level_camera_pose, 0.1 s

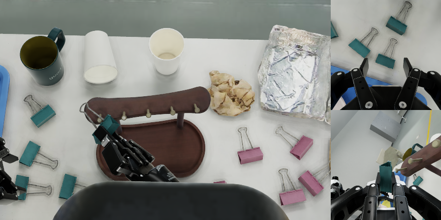R -108 927 301, -68 4 74, 38 87 31, 21. L -298 1063 256, 29 96 3, 32 -7 -95, 68. Camera 1149, 0 94 35, 100 0 0
R473732325432504574538587531021 L425766314529596503532493405068

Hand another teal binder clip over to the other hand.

R473732325432503574538587531000 L424769314520598502519498402068
